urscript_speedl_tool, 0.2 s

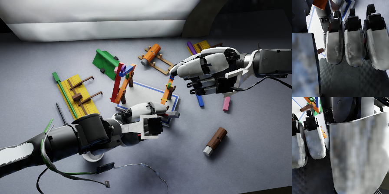R 69 461 258, -95 -28 -10, 30 -86 -41, 25, tips 23 99 80, 27 51 86, 23 74 8, 40 72 -2, 58 70 -13. L 44 618 230, 64 2 77, -2 100 -1, 10, tips 35 -89 67, 36 -57 74, 15 -76 6, 30 -74 -6, 46 -72 -18. Camera 744, 0 92 40, 100 0 0

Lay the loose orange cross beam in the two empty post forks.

speedl(in_tool([0.000, 0.000, 0.000, 0.00, 0.00, 0.00]), a=5) # right
rq_move(174) # right
set_thumb([0.000, 0.000, 0.000]) # right
set_index([0.000, 0.000, 0.000]) # right
set_middle([0.000, 0.000, 0.000]) # right
set_ring([0.000, 0.000, 0.000]) # right
set_little([0.000, 0.000, 0.000]) # right
speedl(in_tool([0.001, 0.027, 0.004, 0.04, 0.02, 0.01]), a=5) # left
rq_move(255) # left
set_thumb([0.000, 0.000, 0.000]) # left
set_index([0.000, 0.000, 0.000]) # left
set_middle([0.000, 0.000, 0.000]) # left
set_ring([0.000, 0.000, 0.000]) # left
set_little([0.000, 0.000, 0.000]) # left
